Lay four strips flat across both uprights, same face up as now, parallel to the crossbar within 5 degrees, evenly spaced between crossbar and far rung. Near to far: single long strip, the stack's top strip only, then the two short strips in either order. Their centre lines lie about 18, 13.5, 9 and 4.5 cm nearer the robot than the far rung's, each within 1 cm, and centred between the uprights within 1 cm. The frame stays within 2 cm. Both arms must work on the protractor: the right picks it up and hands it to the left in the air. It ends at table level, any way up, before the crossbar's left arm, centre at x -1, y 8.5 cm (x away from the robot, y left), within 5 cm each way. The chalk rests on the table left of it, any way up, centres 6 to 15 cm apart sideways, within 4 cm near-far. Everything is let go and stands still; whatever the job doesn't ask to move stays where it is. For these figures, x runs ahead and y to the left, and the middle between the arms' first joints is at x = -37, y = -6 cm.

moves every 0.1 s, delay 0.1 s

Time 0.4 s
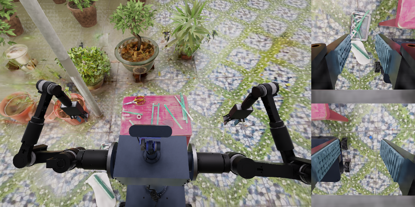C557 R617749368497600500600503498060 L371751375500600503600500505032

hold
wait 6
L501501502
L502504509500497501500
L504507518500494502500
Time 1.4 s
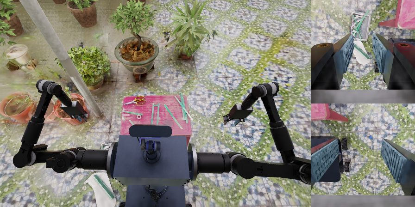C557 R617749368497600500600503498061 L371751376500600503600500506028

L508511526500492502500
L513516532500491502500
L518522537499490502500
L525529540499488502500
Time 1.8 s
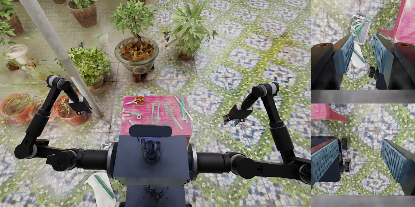C557 R617749368497600500600503498061 L376756388497600503598502520028

L533536542500487502500
L541542540500488502500
L548546536500488501500
L555550530500489500500
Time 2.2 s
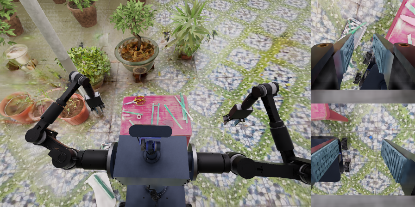C557 R617749368497600500600503498061 L393775407494600502590505543028

L561554524500489499500
L563553516500489498500
L564552508500491498500
L561547502500492497500
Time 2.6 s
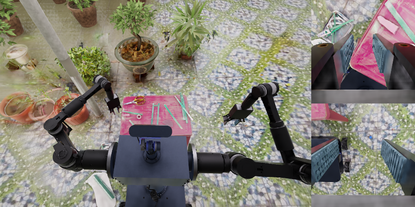C557 R617749368497600500600503498061 L416794414496600502582503557028

L556541498499493497500
L546533495499494498500
L535524494499496498500
L521514496
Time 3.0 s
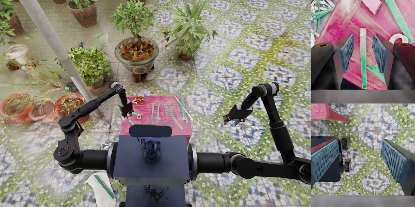C557 R617749368497600500600503498061 L438810413499600500576500565028

L507505498
hold
hold
hold
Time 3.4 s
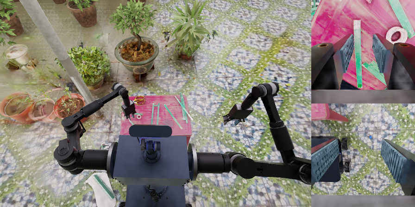C557 R617749368497600500600503498061 L441813413500600500575500566028

hold
L498513498
L494537493
L493541490
L496521494
L499505499
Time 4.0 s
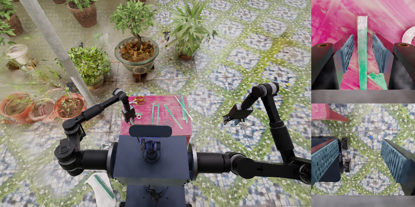C557 R617749368497600500600503498061 L440825409500600499575500566028

hold
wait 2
L499500500501499500500
L500501500
L500502500
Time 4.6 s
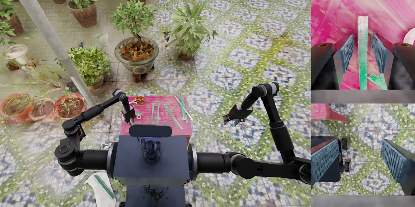C557 R617749368497600500600503498061 L439826409500600500575500566028

hold
L500502500
L500502500
L500502500
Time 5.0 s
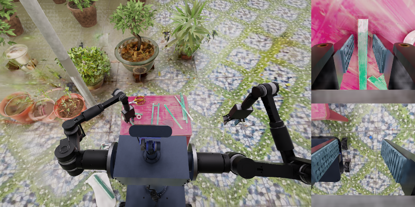C557 R617749368497600500600503498061 L439826410500600500575500567028

L500502500
L500502499
L499502500
L500502500
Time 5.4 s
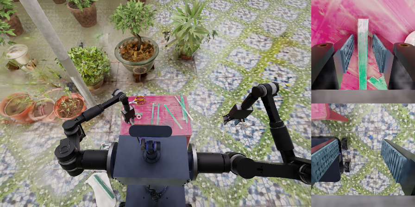C557 R617749368497600500600503498061 L439827410500600500575500567028

L500502500
L500502500
L500500500
hold
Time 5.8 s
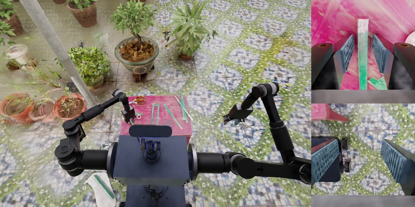C557 R617749368497600500600503498061 L439827410500600500575500566028

hold
L500499500
L500498499
hold
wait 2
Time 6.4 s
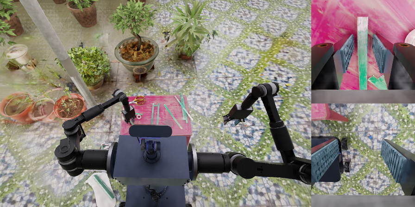C557 R617749368497600500600503498061 L439827410500600500575500566028

hold
L500501500500500500496
L500502500
L500501500500500500492
L499500500500500500495
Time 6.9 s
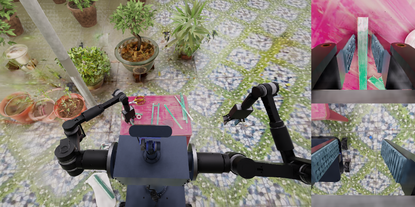C557 R617749368497600500600503498061 L439827410500600500575500566023

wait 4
L500501500
hold
L500501500500500500492
L500501500500500500492
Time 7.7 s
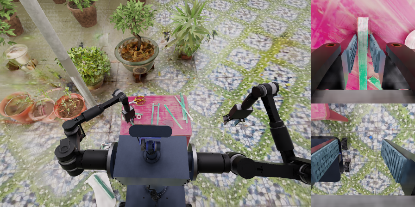C557 R617749368497600500600503498061 L439827410500600500575500566019

L500500501500500500493
L500499500
L500498500
hold
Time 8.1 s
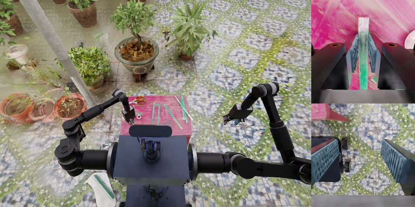C557 R617749368497600500600503498061 L439827410500600500575500566014

L500497500495500495500
L500493500489500490500
L499497501493499494500
L500503500
L501495500
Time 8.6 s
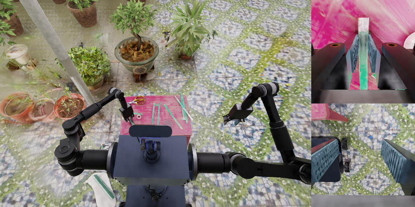C557 R617749368497600500600503498061 L439826410508599491575500566014

L500486500
L510477509500492500500
L520469520500484500500
L525467523500482500500
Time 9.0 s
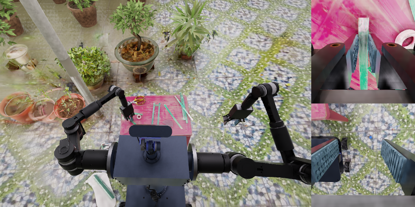C557 R617749368497600500600503498061 L443818414509599492566500575014

L526466522500482500500
L515481512500490500500
L504496502
hold
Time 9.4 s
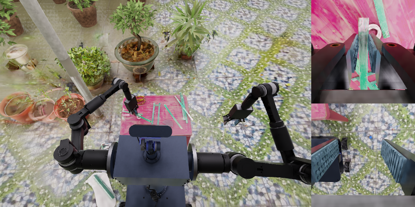C557 R617749368497600500600503498061 L450809419511599494553499585014

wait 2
L503501504501498500500
L510507513503494501500
L517513523506488502500
L526517530509484502500
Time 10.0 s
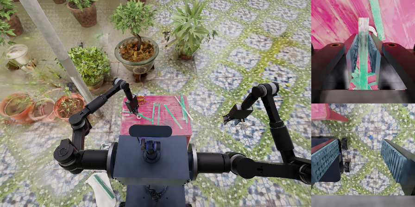C557 R617749368497600500600503498061 L452811423510599498545498589014

L533518533511483502500
L537516532511482501500
L537513528510483499500
L534510523510486498500
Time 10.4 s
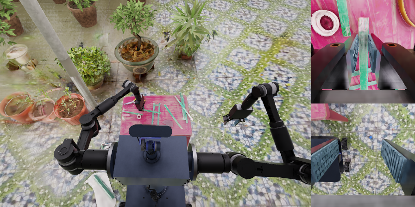C557 R617749368497600500600503498061 L466818437507599516519483597014

L528507516508490498500
L517504508504494499500
L506501503
hold
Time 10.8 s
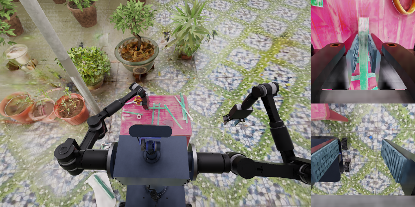C557 R617749368497600500600503498061 L476820443506596526505474596014

hold
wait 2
L498506501500501500500
L496511502
L496511502500501500500
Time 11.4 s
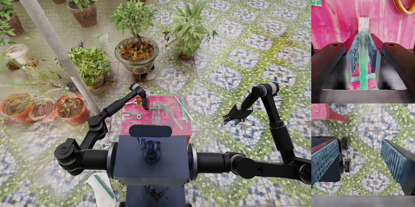C557 R617749368497600500600503498061 L475822444506596526505474596014

L499508501
L500506500
L501503500500501500514
L500501500500501500514
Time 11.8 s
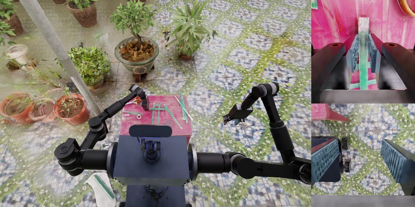C557 R617749368497600500600503498061 L475825444506596526507474596016

L500500500500500500511
hold
hold
hold
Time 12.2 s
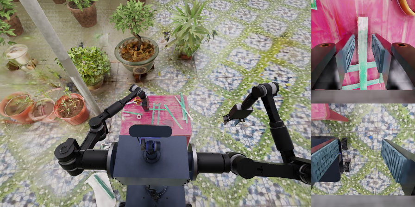C557 R617749368497600500600503498061 L475825444506596526507474596025

hold
L500493500
L500485500
L486474495500500500507
L470466491500500500507
L477480497501500500506
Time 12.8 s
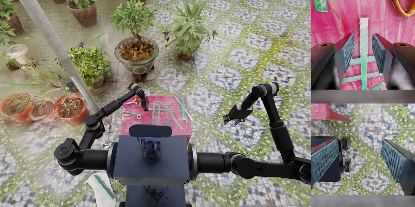C557 R617749368497600500600503498062 L472817442507596525507474596028

L490496502
hold
hold
hold
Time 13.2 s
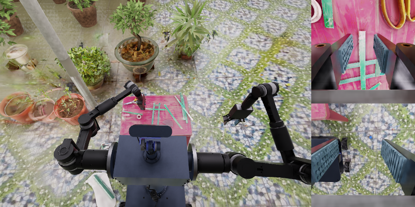C557 R617749368497600500600503498062 L467814442507596527507473596031

hold
L496511509502499501500
L488531525506498503500
L484534527506498504500
L493518510503500502500
L500504501
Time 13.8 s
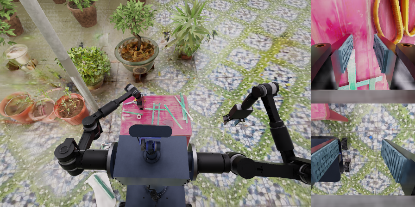C557 R617749368497600500600503498062 L463825450502594533507467594031

hold
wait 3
L499500501
L498501501
L499501501499500501500
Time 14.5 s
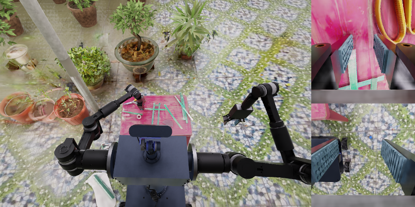C557 R617749368497600500600503498062 L464824450503594533507467594031

L499501501
L499501501
hold
L500502500
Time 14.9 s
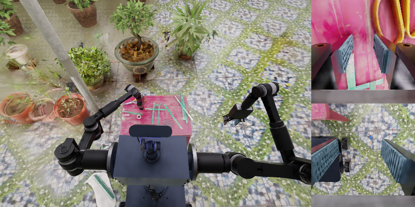C557 R617749368497600500600503498062 L462825451502595533506467594031

hold
L500502500
hold
L500502500
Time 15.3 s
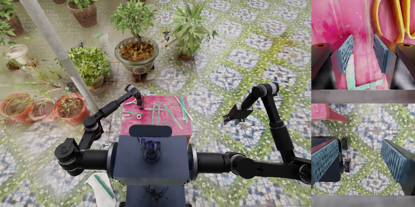C557 R617749368497600500600503498062 L462825451502595533506467594031

hold
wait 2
L500499500
L500498499
hold
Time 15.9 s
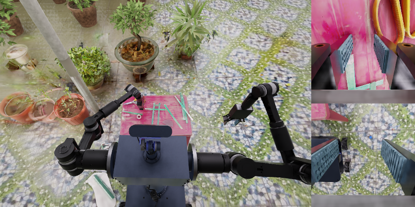C557 R617749368497600500600503498062 L463825450502594533507467594031

hold
hold
L502500501
L504501500
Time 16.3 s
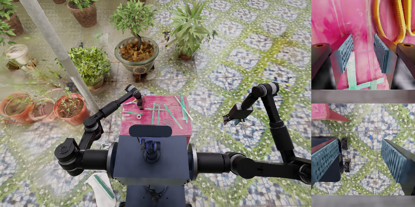C557 R617749368497600500600503498062 L463825451502594533507467594031

L505501500
L505500500
L505500500
L506500500
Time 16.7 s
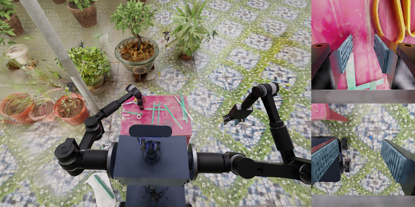C557 R617749368497600500600503498062 L463825451501595532507468594032

L507500500
L508500500
L506500500
L500500500
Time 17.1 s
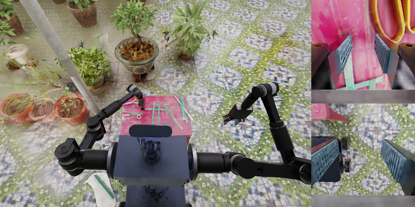C557 R617749368497600500600503498062 L465825451501595533507467594033

L500500500500500500500
L497498501
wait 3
L499492500
L498484500
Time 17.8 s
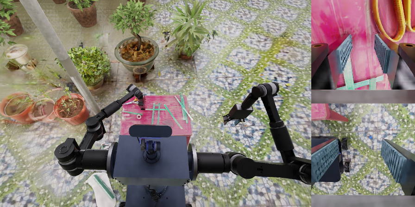C557 R617749368497600500600503498062 L465824451501595533507467594033

L486475494
L473469487
L482481491
L493495499
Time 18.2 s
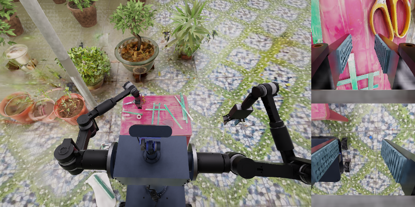C557 R617749368497600500600503498062 L457813448500594533507467594033

hold
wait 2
L488504496497499500500
L457511483490496501500
L428517467483494501500
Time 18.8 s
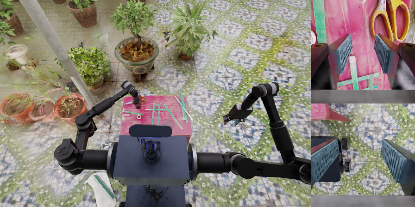C557 R617749368497600500600503498062 L451815445500596527505473596033

L421515457480493499500
L431509457481493498500
L455504470488495498500
L482501488496498499500
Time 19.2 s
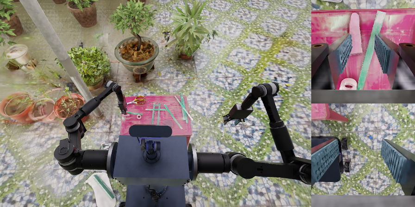C557 R617749368497600500600503498062 L422820429499600502496498600033

L496500497
hold
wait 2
L499506500
L499512499
